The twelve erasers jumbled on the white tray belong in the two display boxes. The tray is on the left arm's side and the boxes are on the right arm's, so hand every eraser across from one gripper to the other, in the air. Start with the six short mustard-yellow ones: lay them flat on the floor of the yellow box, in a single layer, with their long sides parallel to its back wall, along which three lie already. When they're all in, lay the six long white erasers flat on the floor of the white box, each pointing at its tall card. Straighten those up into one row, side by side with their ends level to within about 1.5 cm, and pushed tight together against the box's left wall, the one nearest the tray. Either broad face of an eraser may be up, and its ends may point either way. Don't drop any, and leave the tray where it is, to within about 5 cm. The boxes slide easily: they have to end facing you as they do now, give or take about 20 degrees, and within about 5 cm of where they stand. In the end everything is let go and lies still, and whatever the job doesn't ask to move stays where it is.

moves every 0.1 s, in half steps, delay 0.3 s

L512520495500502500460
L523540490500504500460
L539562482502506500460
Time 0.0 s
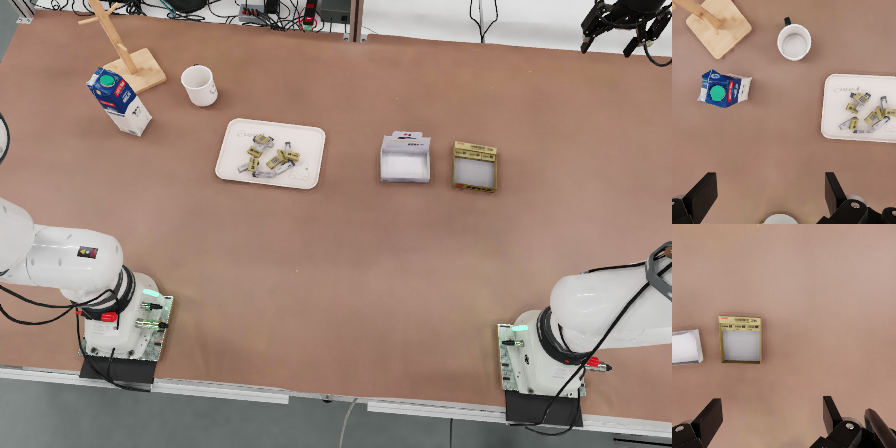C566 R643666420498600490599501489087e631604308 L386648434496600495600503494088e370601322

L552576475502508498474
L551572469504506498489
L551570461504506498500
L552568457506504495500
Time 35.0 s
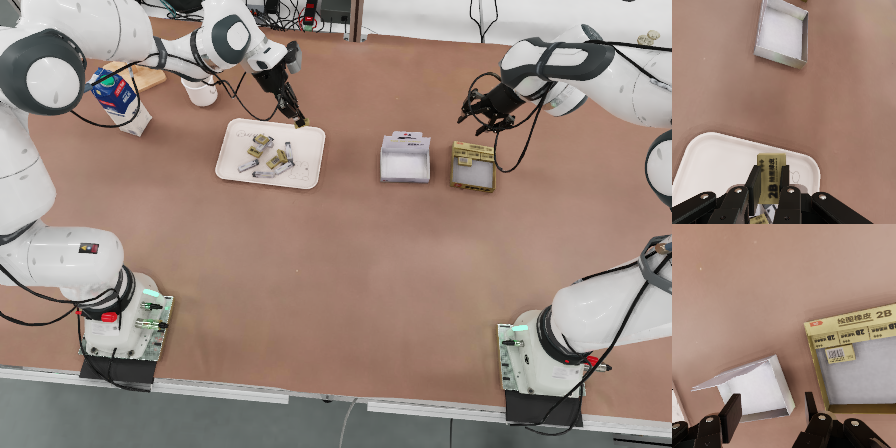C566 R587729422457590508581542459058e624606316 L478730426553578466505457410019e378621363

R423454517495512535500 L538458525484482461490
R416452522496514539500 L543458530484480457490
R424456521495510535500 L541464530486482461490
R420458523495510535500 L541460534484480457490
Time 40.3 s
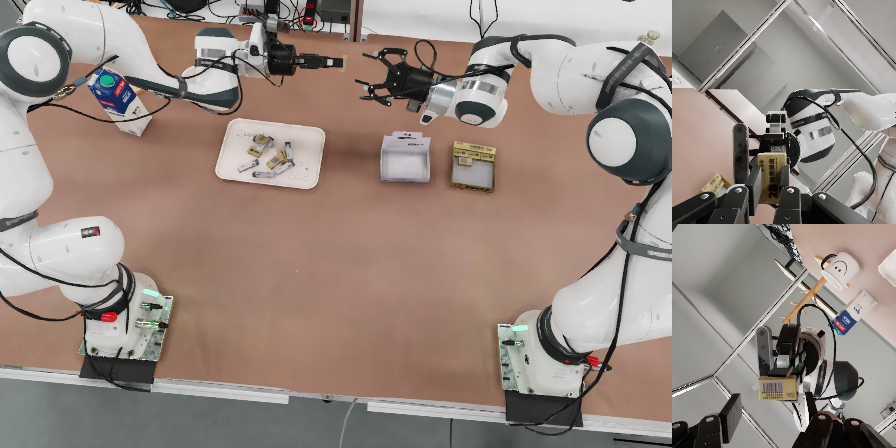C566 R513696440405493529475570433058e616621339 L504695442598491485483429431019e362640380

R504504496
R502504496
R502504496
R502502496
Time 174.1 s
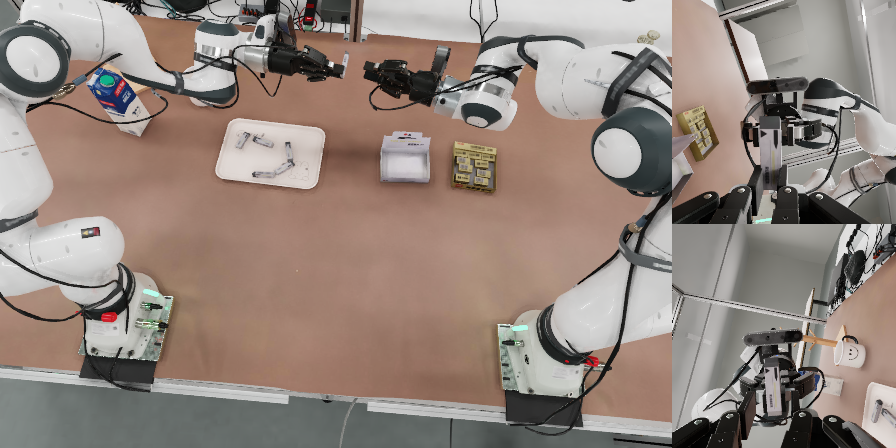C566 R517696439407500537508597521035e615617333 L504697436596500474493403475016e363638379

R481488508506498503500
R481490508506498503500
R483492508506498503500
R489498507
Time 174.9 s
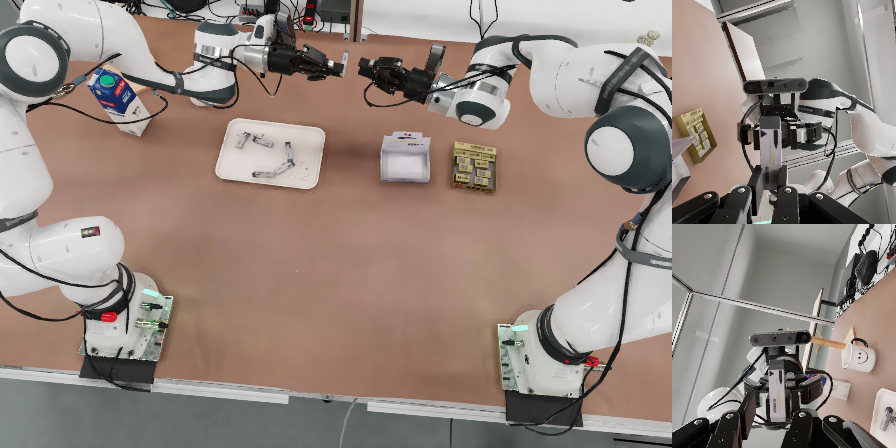C566 R514695440407496536506597525035e614619335 L504696436597500474493403475016e363639379

R504494498
R504496498
R504496498
R504496498
R504496498
R504496498
R490494503
R478492506502500500500
R477492508
R469498509
R467504511
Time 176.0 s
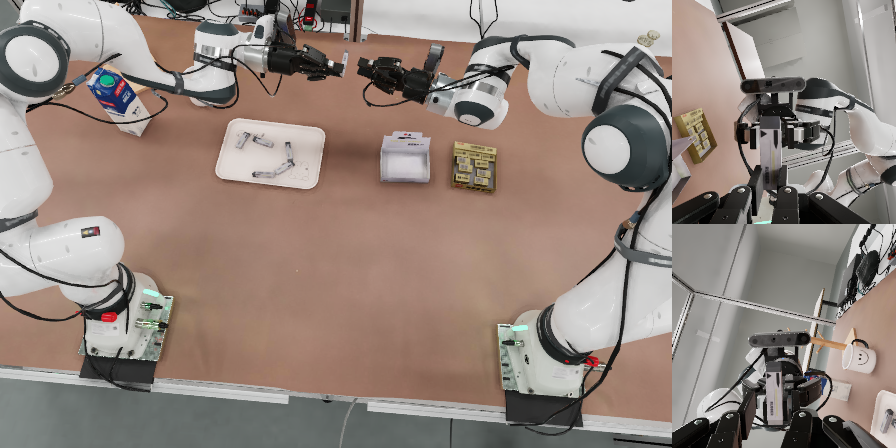C566 R513694441407495536505597525035e613619336 L504696436597500474493403475016e363639379

R467510513
R467514515
R469518517
R470518519
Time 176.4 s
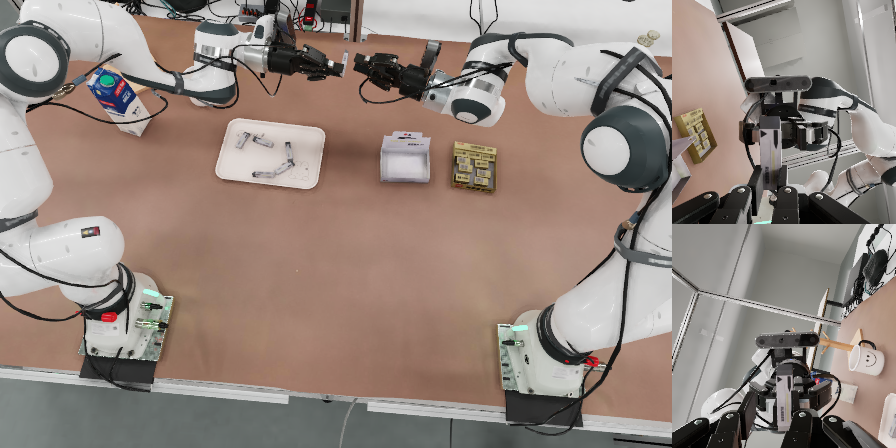C566 R510692441407494536504596526035e613620336 L504696436597500474493403475016e363639379

R472518519
R476518518
R481518516
R485518513
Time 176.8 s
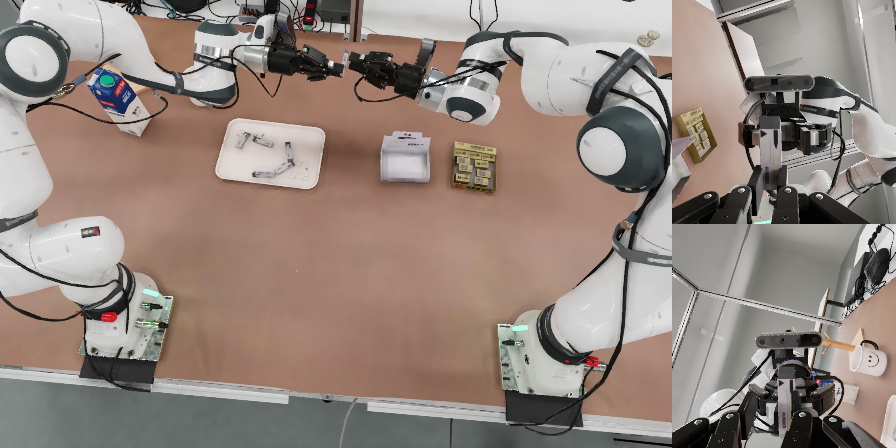C566 R507692442407494536504596526035e612620337 L504696436597500474493403475016e363639379

R487518511
R489518511
R489514507
R492510505
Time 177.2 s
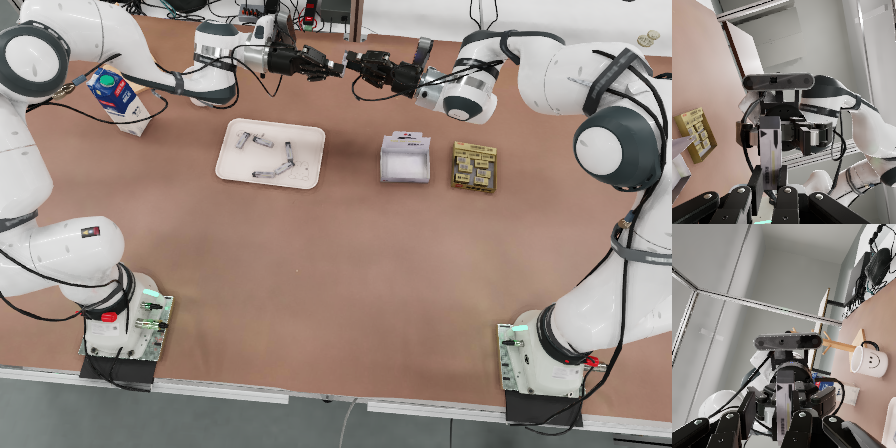C566 R506692443407494536504596526035e611621338 L504696436597500474493403475016e363639379

R496506504
hold
hold
hold
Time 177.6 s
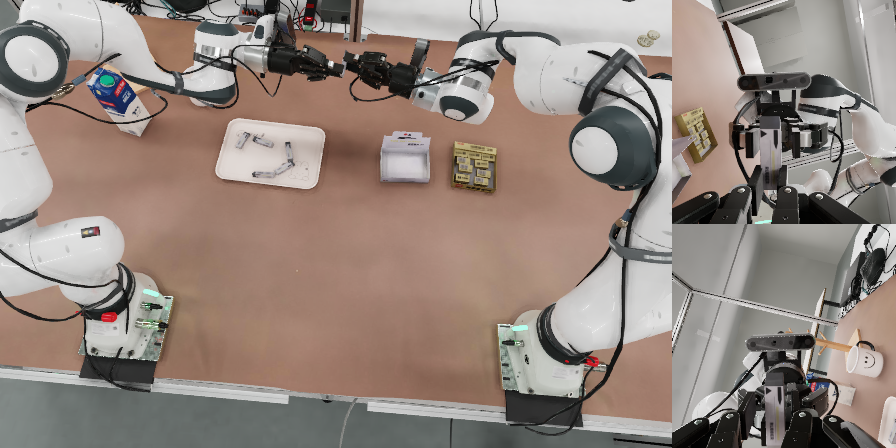C566 R505694444407496536505597526035e610622338 L504696436597500474493403475016e363638379

R502498498
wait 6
R502498498500498500465
R502498498500498500465
R502498498500498500466
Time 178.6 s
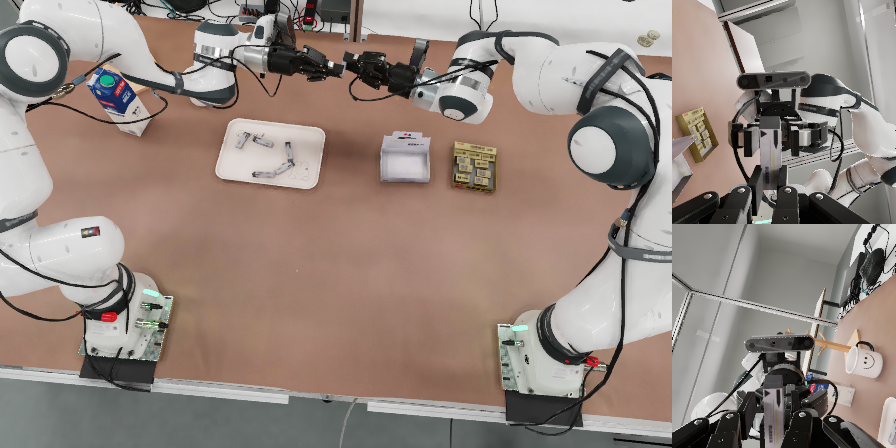C566 R504694444407496536505597526035e610623339 L504697436597500474493403475016e363638379

R502498498500498500484
R502498498500498500485
R502498498500498500485
R502498498500498500486
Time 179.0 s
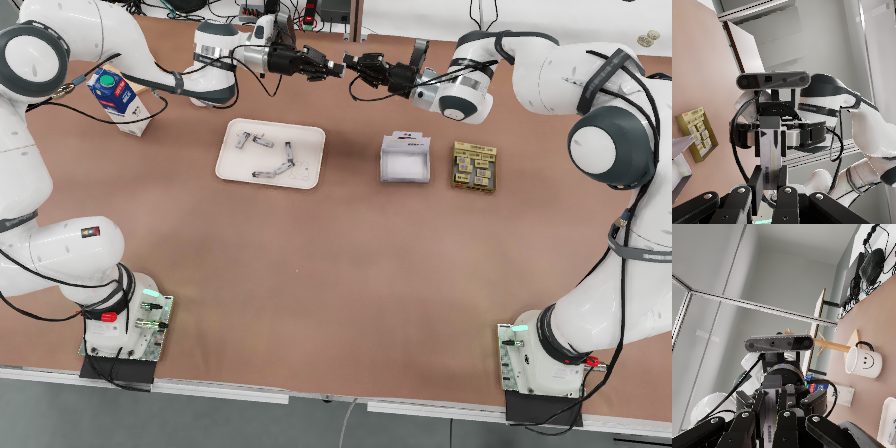C566 R505694444407496537505597525014e610623339 L504697436597500474493403475016e363638379

R502498498
R502498498
R502498498
R502498498
R502498498 L500500502498500500514
L500500502498500500512
L498500502498500500512
L500500502498500500505
L500498500
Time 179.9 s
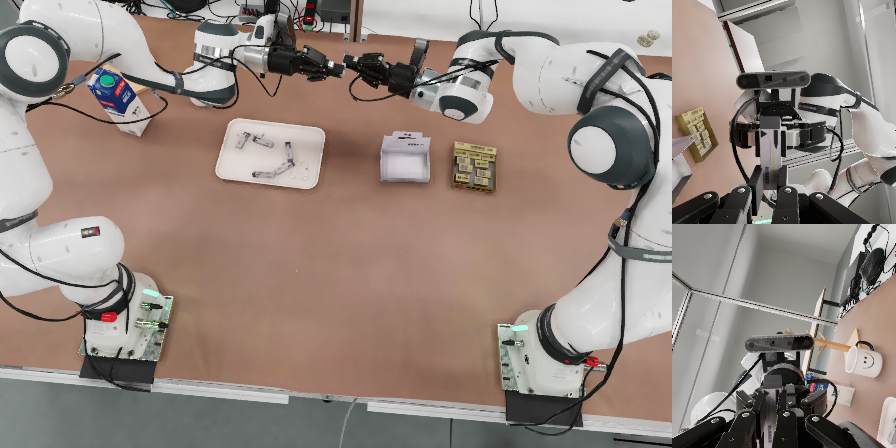C566 R505694444407496536506596526014e610623339 L504697436597500474493403475023e363638379

L502496500
L502496500
L502496500
L502496500
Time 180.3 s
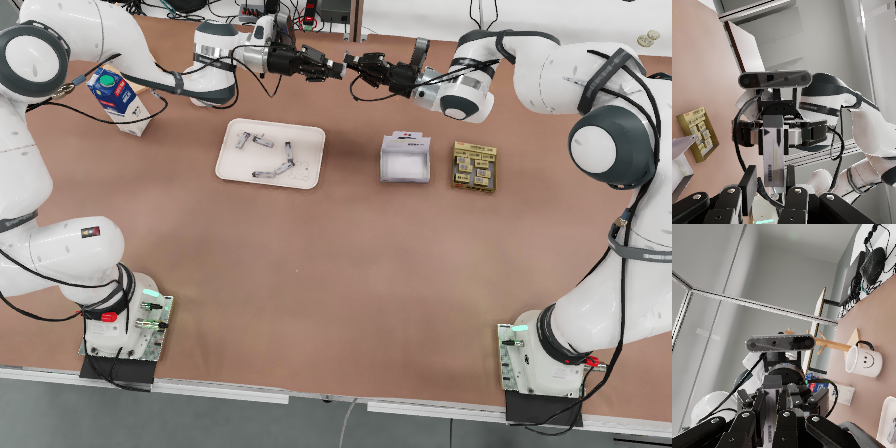C566 R505694444407496536505596526014e610623339 L504697436597501474494403475028e363638379

L502496500
L500496500
R515500491 L482496506
R533502485498500496490 L463496511500500502500
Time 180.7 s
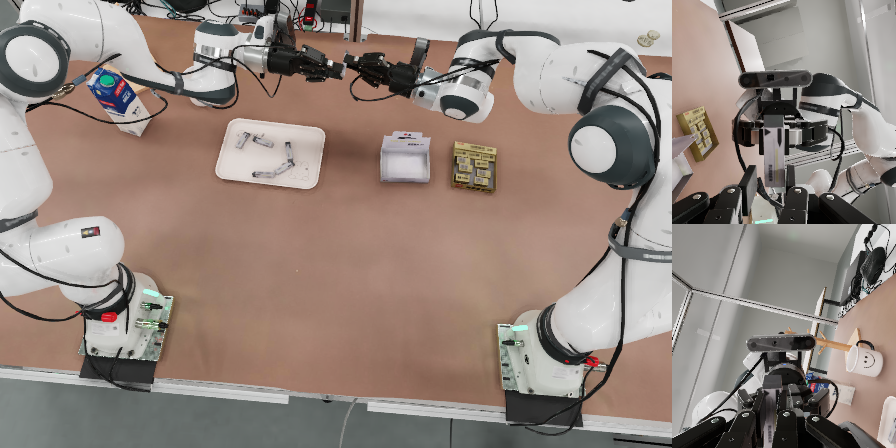C566 R505694444407495536505597526014e611622338 L504697436597501474494403475028e363638378

R550508477493500485490 L439502514499504514506
R566512470489500473490 L417508516496508526506
R573522463484502461490 L402524509498512540506
R574528457484502453490 L398534503498514548500
R557522461487502463490 L421530497502512540500
R550532459487502463490 L425538491502510540500
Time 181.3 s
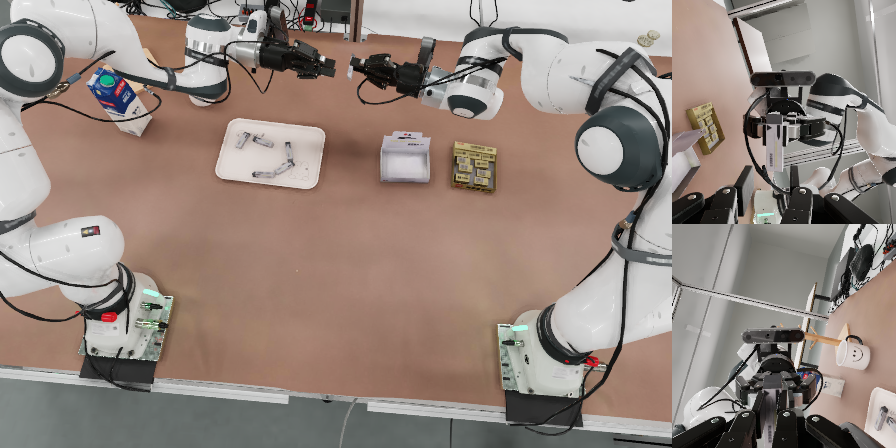C566 R512696442406506534514597522014e612619335 L495697439596508472502402478034e362634376

R546548458486502459490 L424552487502510544500
R537550464489502467490 L436554484501510536500
R533552463489502465490 L432562480502510540500
R535558461486502461490 L427570475502510544500
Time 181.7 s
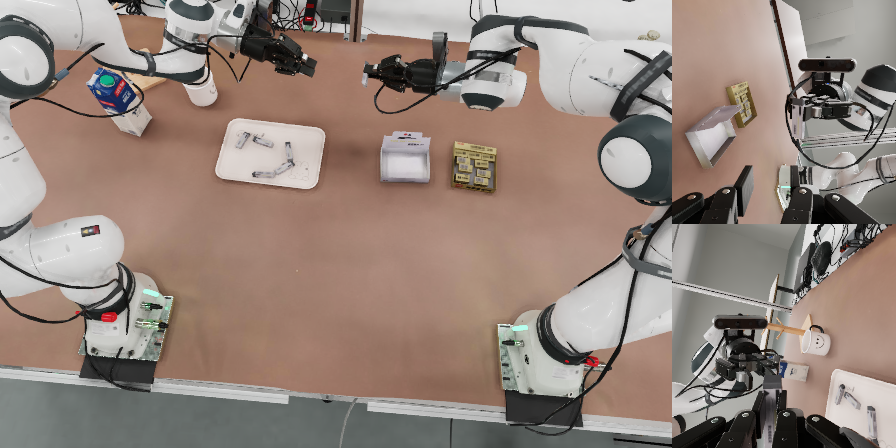C566 R520700438410528533534593515014e614613327 L484701440591527468521405478034e362628371

R531550467489502467490 L439562475501508538500
R529550465489502463490 L435566474504508542500
R533556463488502459490 L429572470506508546500
R527546469491502467490 L439564471506508540500
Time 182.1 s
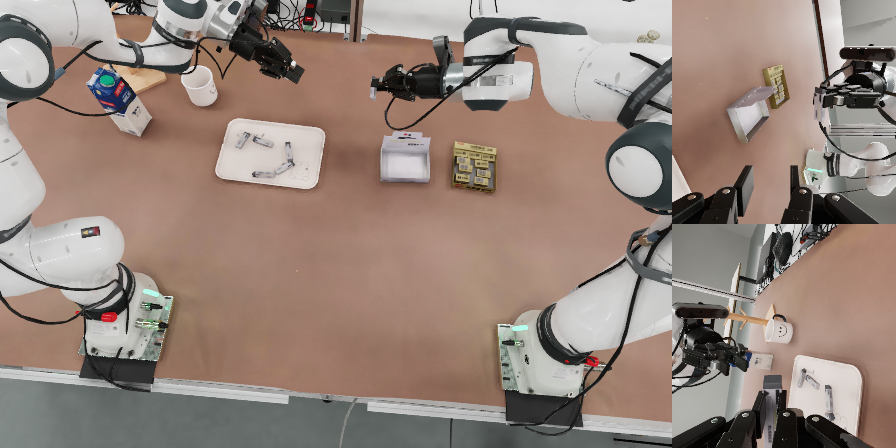C566 R525707434416545531550586509014e614611324 L475707439583543465537410477034e364625368

R525550466491502465490 L433568472508506541500
R529558463490502461490 L427576471508506545500
R525550470491502467490 L436568476508504539500
R523554466493502465490 L434572476512502541500
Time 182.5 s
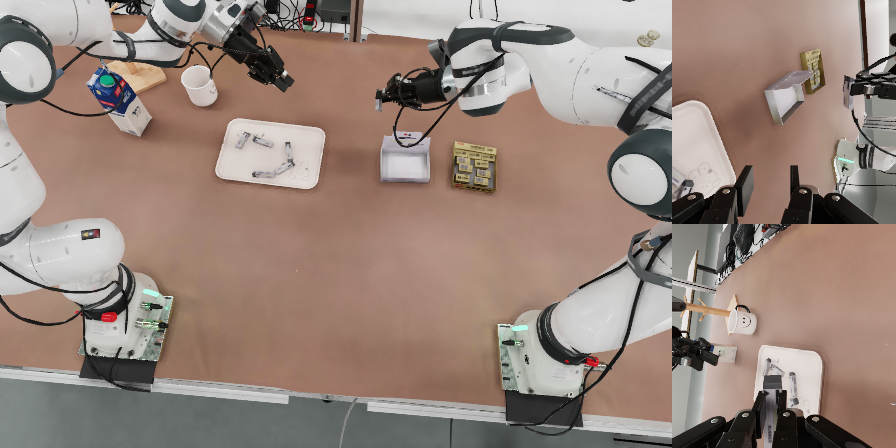C566 R528714430426561528565576504014e613611322 L467714437573558464552419474034e366621365

R527558463492502461490 L428578477514502545500
R525550470493502467490 L436568478514502539500
R523554468493502465490 L432570476516502541500
R527562467492502461490 L425574475518502545500
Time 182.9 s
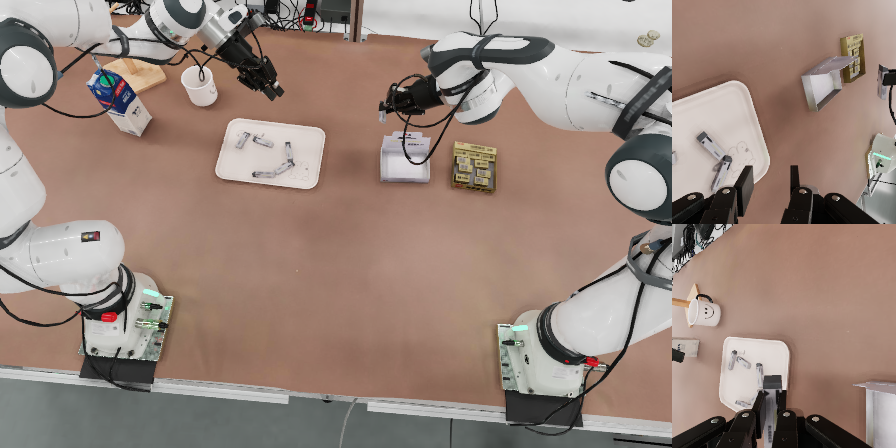C566 R531721427438574525577564501014e611610321 L460721436562570466565429472034e368619361

R524552474495502468490 L434566478515504537500
R522560472495502466490 L431568474516504539500
R522568472494502460490 L423574475518502543500
R518560480495502466490 L434564478515502537500
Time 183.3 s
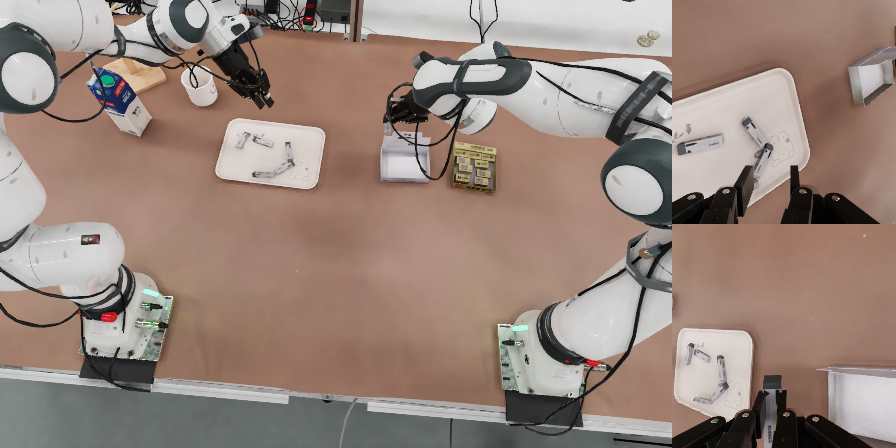C566 R536729423456587521589546497014e609611320 L451730434546584472578447468034e371616357

R514570479495502464490 L431566474519502536500
R516574478493500463490 L427568475522504538500
R514568483493500469490 L436560476519504534500
R509566487493500470490 L439558473519504532500
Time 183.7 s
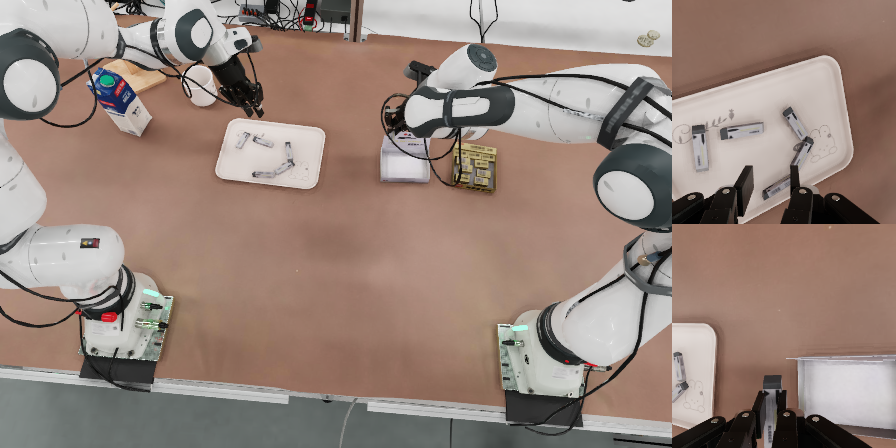C566 R539735419472594520595529495014e606611319 L443737433531593479586463465034e374613354

R506560495495500470490 L445552475517504529500
R502554500495500472490 L448548477517504527500
R498548504496500476490 L454544476514504523500
R495546507496498480490 L460538478512506519500
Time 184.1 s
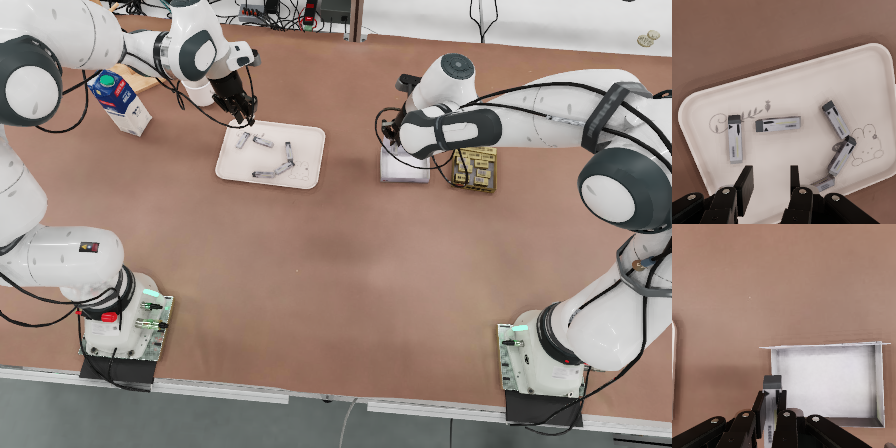C566 R542743415488598517599513493014e602613320 L435744432517598488591480464034e376612351

R495542509497498484490 L466532479510506517500
R495540511497498488490 L470528481507506515500
R495538511497498490490 L472526482507506513500
R495536509499498490490 L474526482507506513500
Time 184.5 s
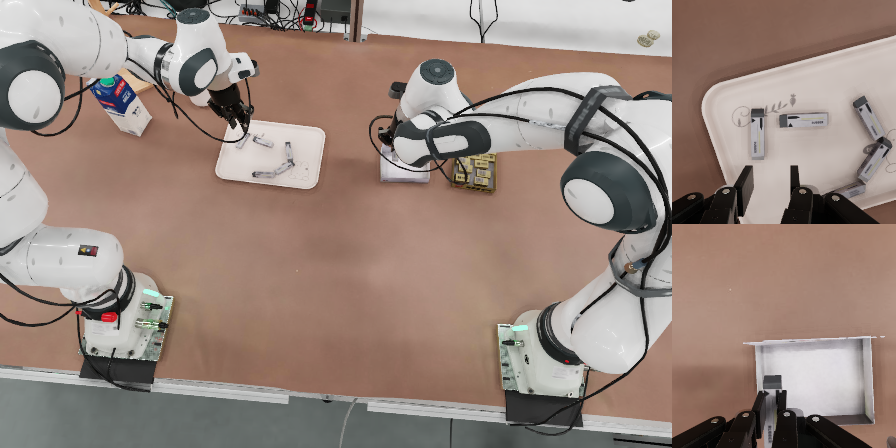C566 R543748414497599516600504492014e598615321 L430748430508600494593490464034e377611350

R495536509499498490490 L474528482507506513500
R495534507499498490490 L478526482507506511500
R493528507497498492490 L482522482505508508500
R495522507497498494490 L486518481503508506500
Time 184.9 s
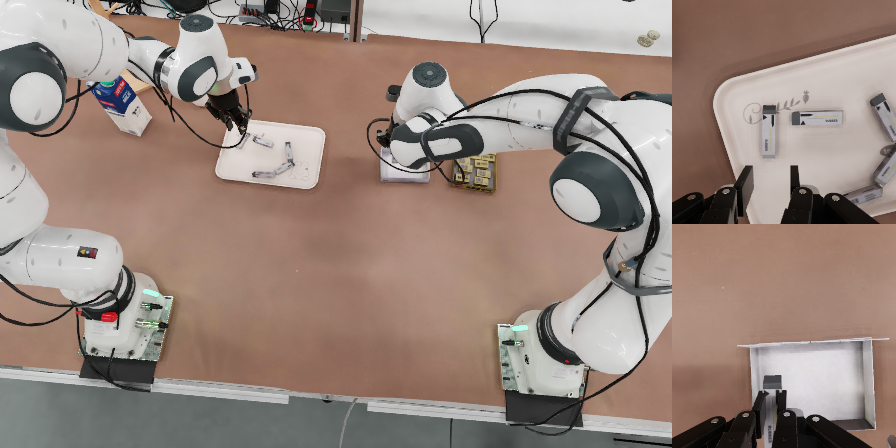C566 R543751415500599516600501492014e596617322 L427750430503600497593496465034e378611349

R495518507497498494490 L486516483503508506500
R495516507 L489514485503508506500
R494516505 L489516485501508506500
R494514505 L493514485500506504500
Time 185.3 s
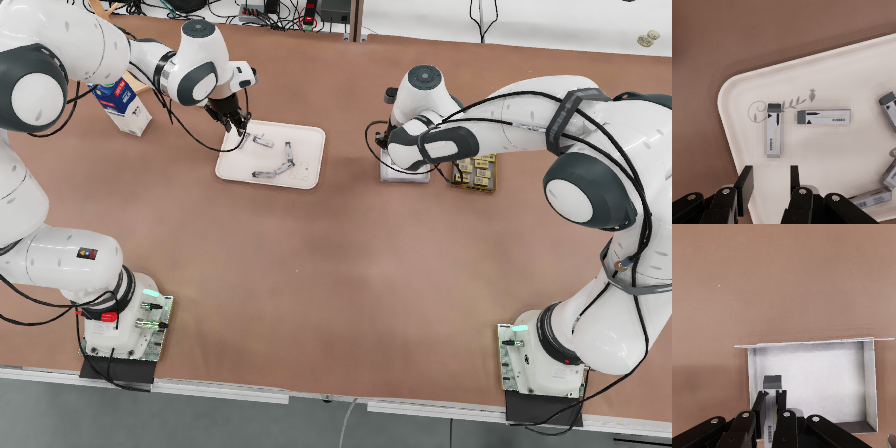C566 R543752415501599515600500492014e595618323 L426751430502600499594498465034e378611349

R496512504 L495510488
R498508502 L498504496
hold
hold
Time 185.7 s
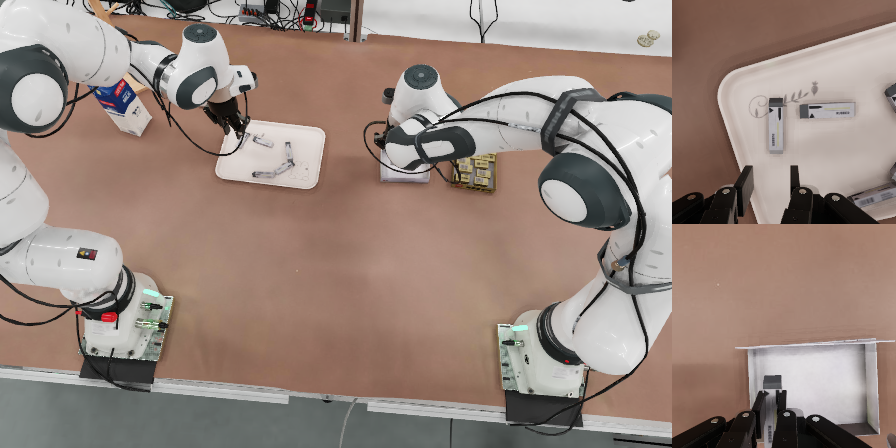C566 R542754415503599514600498493014e593619324 L425753428500600499592500462034e378611349

R502494498
R502494498
R502496496
R502496496
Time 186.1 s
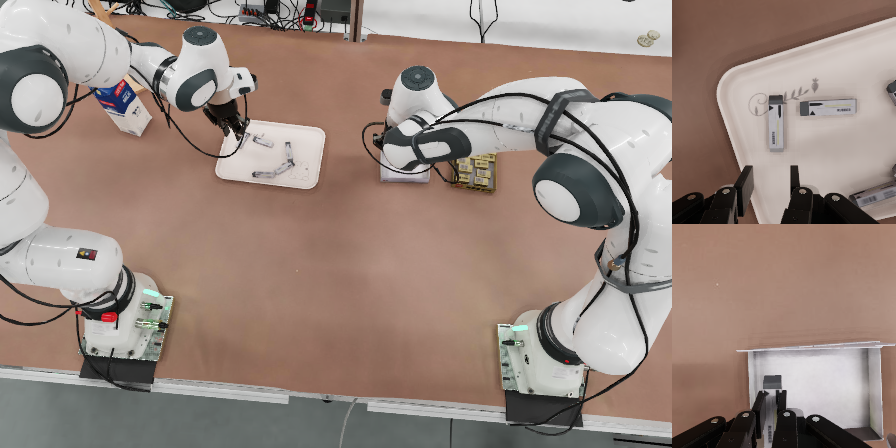C566 R542755416504599515600497493014e592620324 L425753428500600500592500461034e378611348

R502496496
R502496496
R502496496
R502496496
R501512494502498498490 L505528512500500502500
R501526492506498497490 L510552519502500504500
R501534492506498495490 L514568525
R501550494506498497490 L518576522
R500558500 L518574520
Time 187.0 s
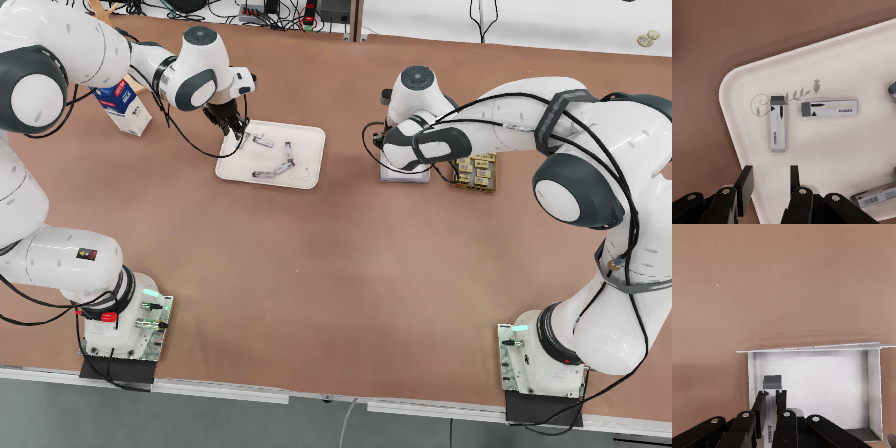C566 R542755416505599515600496494014e592620324 L424753429498600501592502462034e379612349

R501554506 L516560521
R501550508 L514552521
R499540508 L514546521
R497532508 L514538519
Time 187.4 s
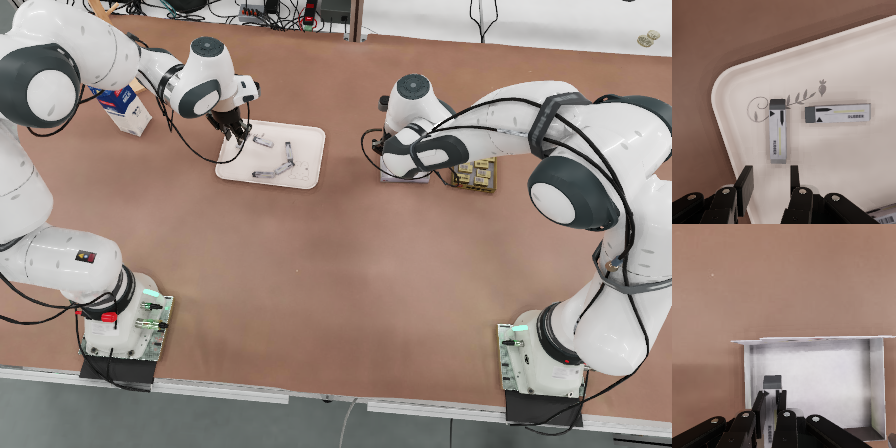C566 R542760414506599516600494494014e590621325 L425761429497600501592503462034e380614353

R495530509 L514534517
R493530509 L511532515
R493534509 L511530513
R491536509 L511530513
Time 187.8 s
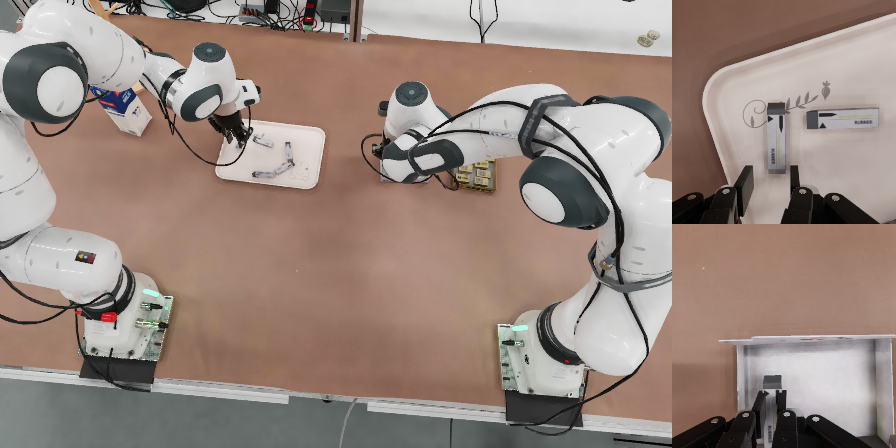C566 R543763414507598516600494494014e589623326 L425764429497600501592503462034e381616356

R491536509 L511530513
R491530509 L511528513
R489524509 L511526513
R489520509 L511524513
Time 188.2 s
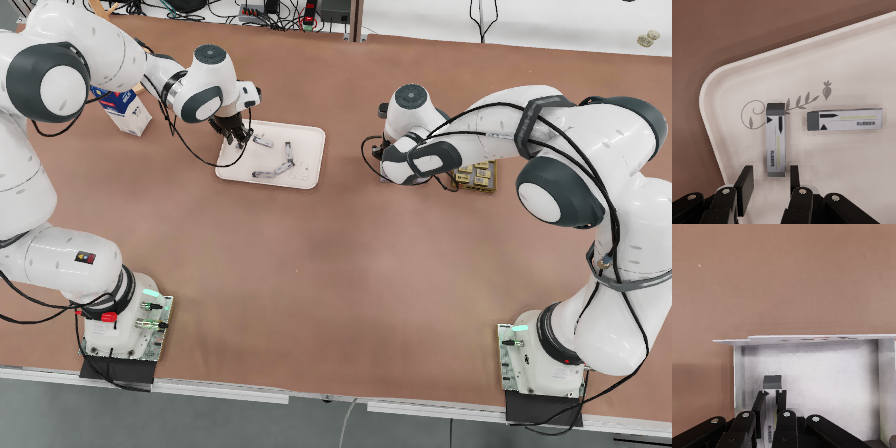C566 R543765414507598516600494495014e588624326 L425765429497600501592503462034e381617357

R487516509 L511522513
R487516509 L511520513
R487516509 L509516511
R491516507 L505508508
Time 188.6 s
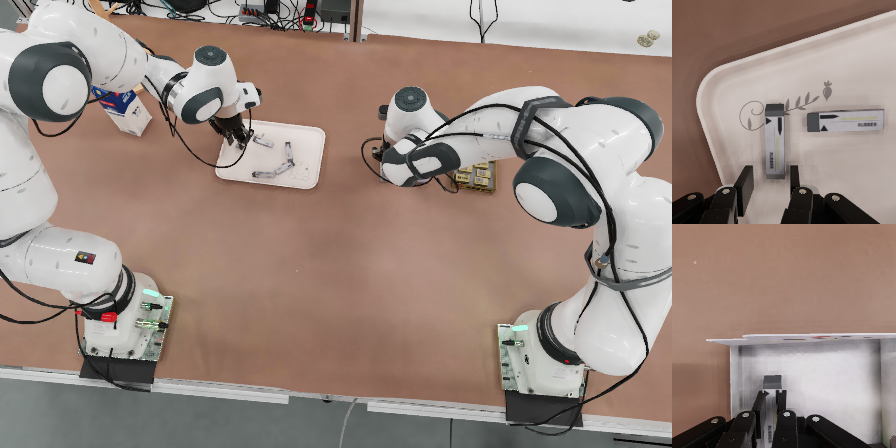C566 R543767414507598516600493495014e587625327 L425767430497600501592503461034e381618358

R493514507 L502502504
R497508506 L500496500
R496502504 L498492498
L498492496
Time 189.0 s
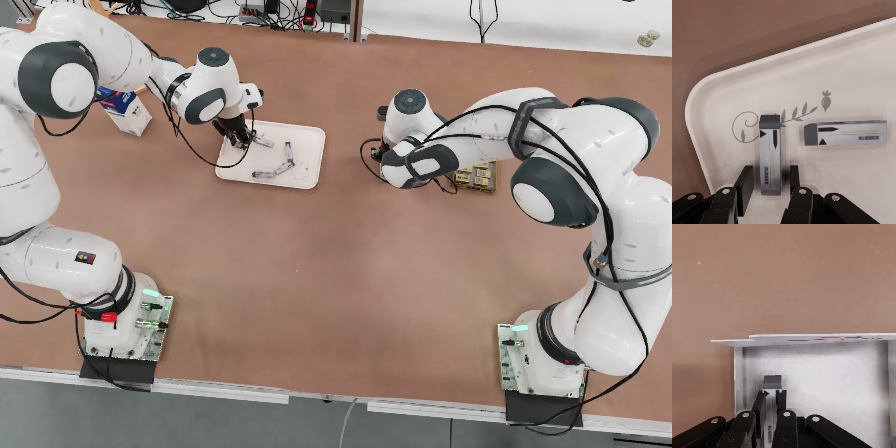C566 R542768415506598518600495495014e587626327 L426770431498600500592502462034e382620361

L498494496
L498494496
L498494496
L496494496
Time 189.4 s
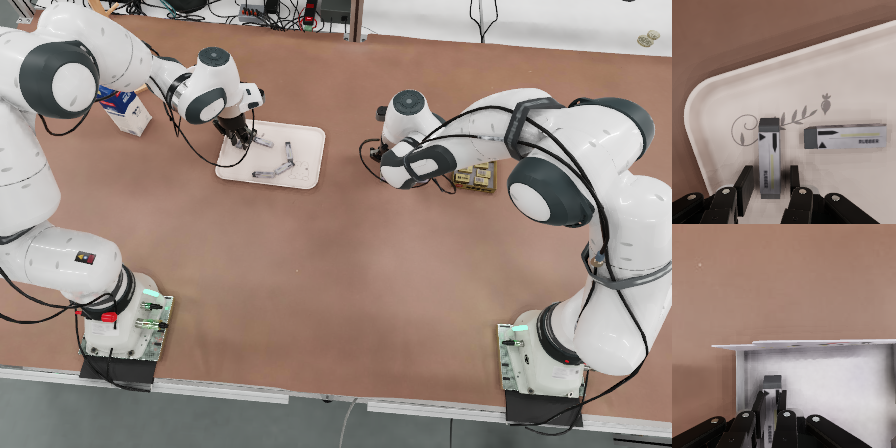C566 R542769415506598518600495494014e586627328 L427769431498600500592502462034e382620361

L496494496
L496494496
R502498500500498500514 L496494496500500500466
L496494496500500500466
L495496494500500500467
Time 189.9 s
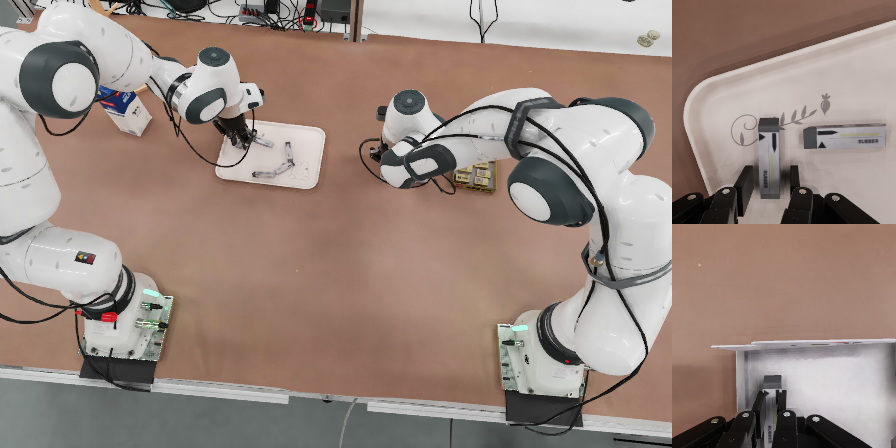C566 R542769415506598518600495494014e586627328 L427769431498600501592502461034e382620361

R502498498500498500495 L495498494500500500483
R502498498500498500490 L495500492500500500486
R502498498500500500491 L495500492500500500486
L498500496500500500486
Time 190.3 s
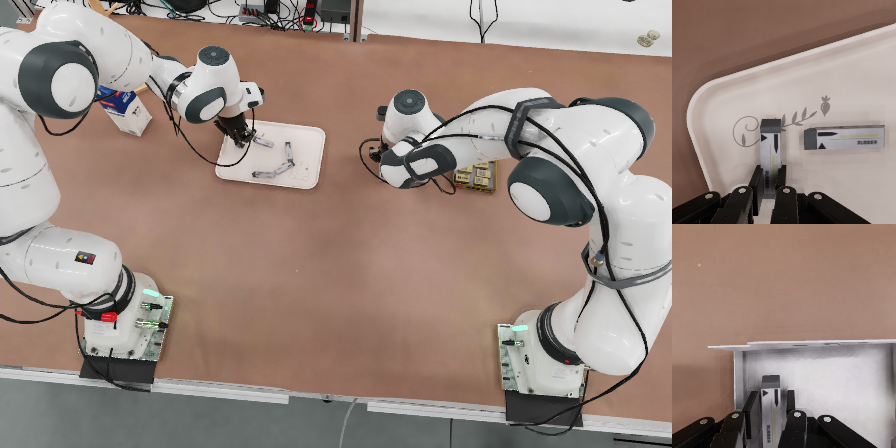C566 R542769415506598518600495494028e586627328 L427769432498600501592502461014e382620361

hold
hold
hold
hold
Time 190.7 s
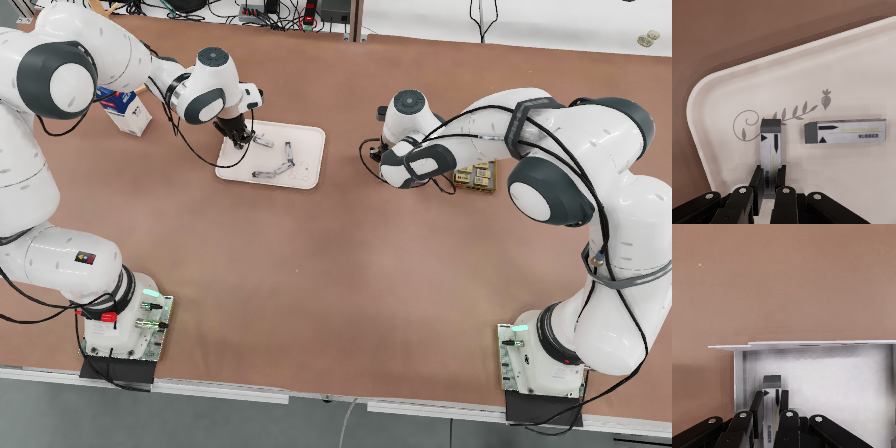C566 R542769415506598518600495494018e587626328 L426769431498600501592502461014e382619360

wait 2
R502490498 L500480500
R502480498 L500460500
R502460498 L504432498493500491490
R504444498 L505410493482502480490
R506418495498500500500 L517390488473504466490
R509400491496500502500 L523380490468506459490
R507396489494498517500 L546380496470506453490
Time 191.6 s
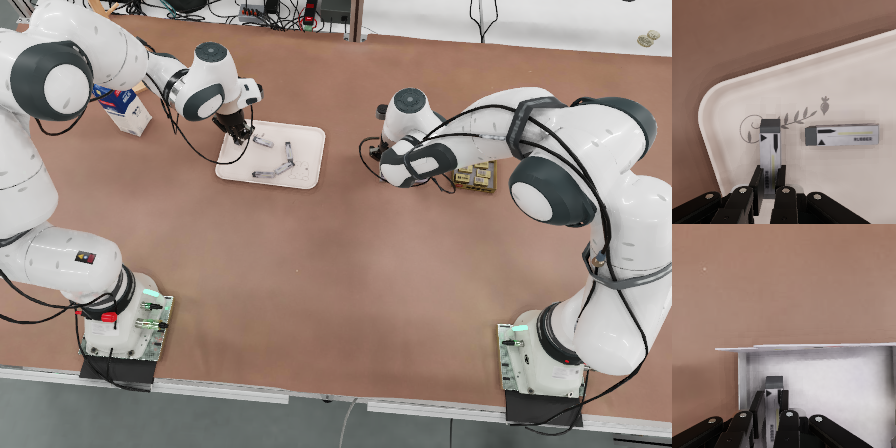C566 R541766416504598519600497494018e588625327 L427762432501600500593499462014e379616357

R507400487491498533500 L568384502469508449490
R509408487490496543517 L595394505471508444490
R509414491492496547517 L611402508473508442490
R504418496498498548515 L622410513474506438490
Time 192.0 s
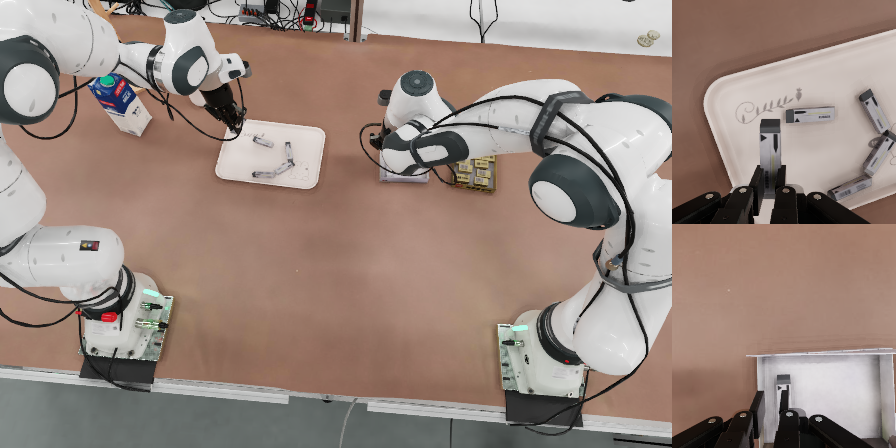C566 R539752417496598517600505494018e594619324 L429745430520597486590476464014e373612351

R496420498501498550500 L630416516476506436490
R488428499502498546500 L628428520478506436490
R486432501504498542500 L627436524480504436490
R488446501503500534500 L609448526485504443490
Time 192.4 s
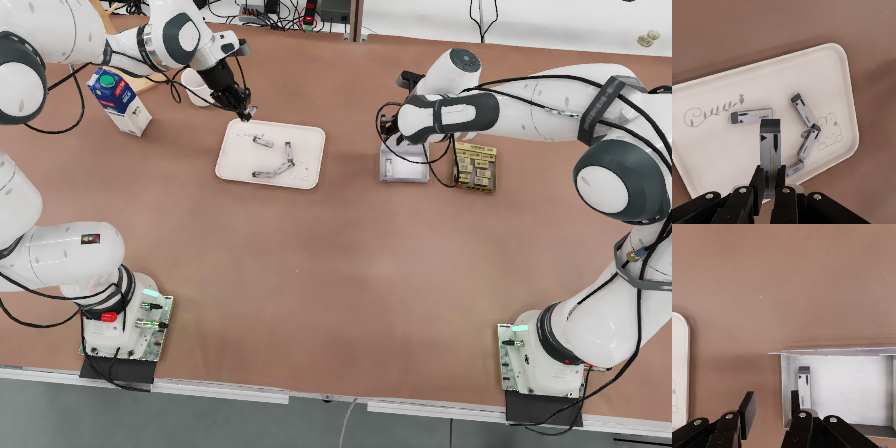C566 R539739418469594513595532494034e605613323 L442732429541588476582452467014e371612351

R484448501503500534500 L607446528487502443490
R480446502503498536500 L609438528487502441490
R480450500503498532500 L601438527489502445490
R476446506505498534500 L603434529491500443490
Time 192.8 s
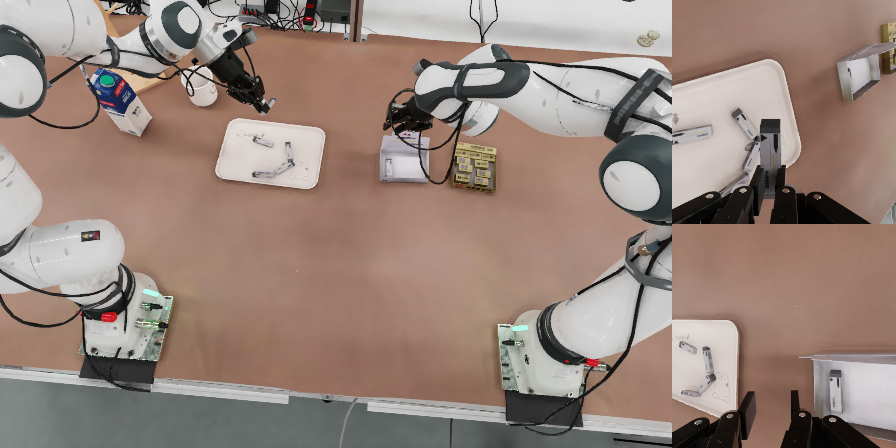C566 R537731421452586516587550495034e610611321 L453726430557577470571436470013e369614355

R471440511505498536500 L607430530493500440490
R471444511505498534500 L597432531495500444490
R468442519507498535500 L599428533495498442490
R464440525510500539500 L602424535496496440490
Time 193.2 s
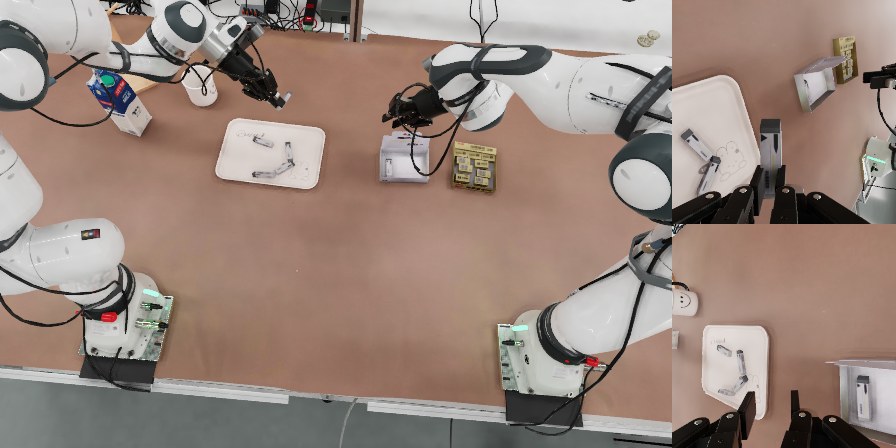C566 R534725422436574520576565497034e613610320 L467720430572562468556421474013e367618360

R464444523509498535500 L592428536497494442490
R464446527511500537500 L594426538499492442490
R461444532511500537500 L596424541500490440490
R463452532511500535500 L588426544501490444490
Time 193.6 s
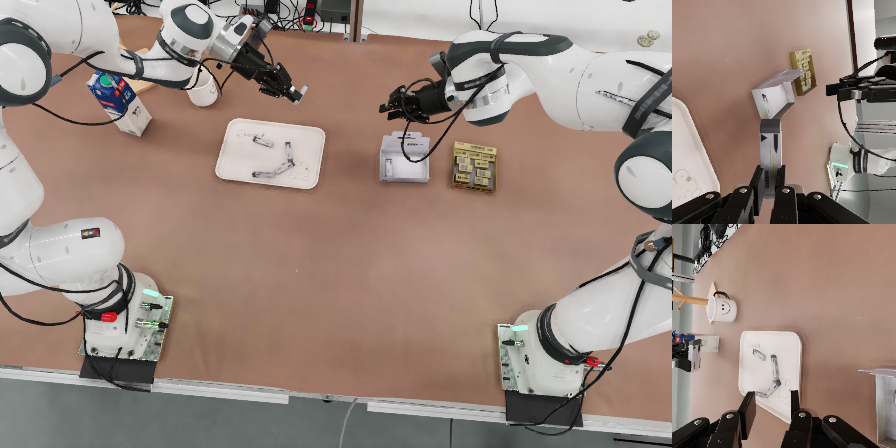C566 R531718425424561524563578500034e615610320 L479714430582546467540412476013e366621364

R459452538513500537500 L591424546503488442490
R454452544516502541500 L593420550502486440490
R459466540513502533500 L577428549503486447490
R458466546513502535500 L571430550503486449490
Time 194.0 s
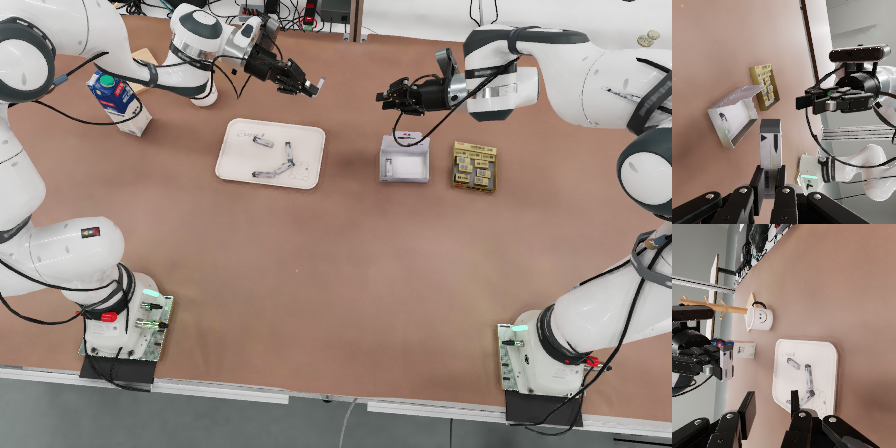C566 R527710428416545528548587505034e616610321 L490708430590530469523406476013e365626369

R456462546515502537500 L565432552504484453490
R460466542513502533500 L553438551502486460490
R464472542513502529500 L539448549501488468490
R465474539513502527500 L525456548500488474490
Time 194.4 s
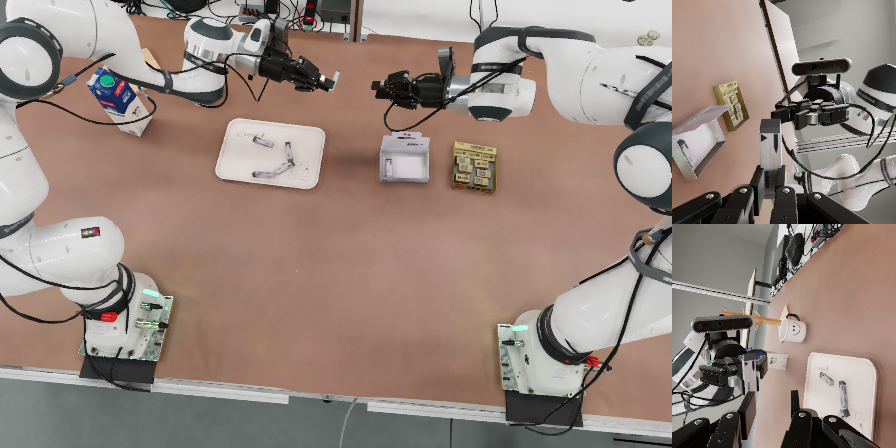C566 R522703432410527534533594511034e616611324 L500703431595515472508403475013e364631373

R467474535510502525500 L518462547500488478490
R471476533510500523500 L516462545500490480490
R476484526506500518500 L516462543500490480490
R480486526505500516500 L516462543500490480490
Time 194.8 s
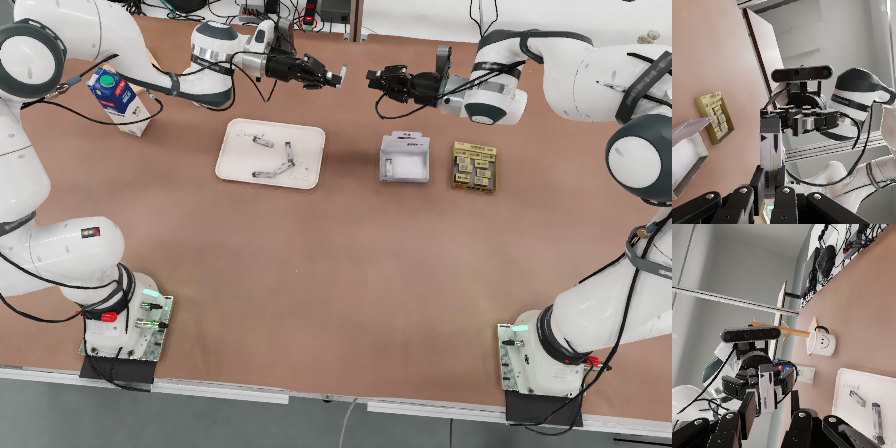C566 R519699435408513537521596518034e616614328 L502701431596510473503403475013e364633375

R480486524505500514500 L511470537500492482490
R478484524505500516500 L506484526499494488490
R478484524507500515500 L501496514499498492490
R478486524507500515500 L498500504
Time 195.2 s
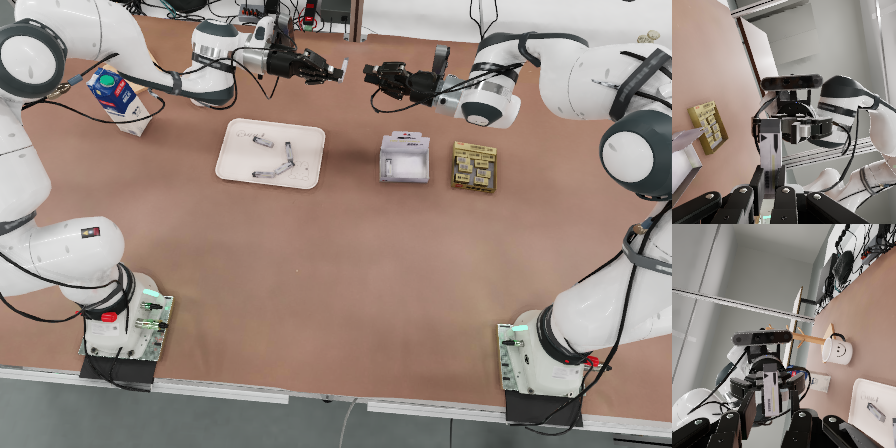C566 R517697437408506538515597521034e616615331 L504697435597505476498403474013e364635377

R482492522505500514500
R486498519501500510500 L497498494
R487500515501498508500 L497498492
R489498513501498506500 L497498492
